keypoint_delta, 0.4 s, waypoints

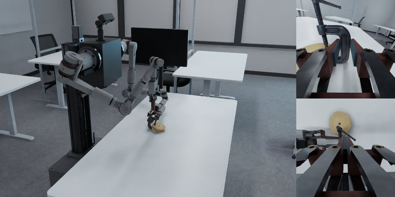R 33 699 1734, 1 100 0, -34 0 -94, 0. L 16 803 1771, -37 14 -92, -92 -19 34, 21. Camera 865, 0 34 94, 100 0 0

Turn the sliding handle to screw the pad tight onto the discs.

R500504501500500498500500498 L500501500519502493481494507
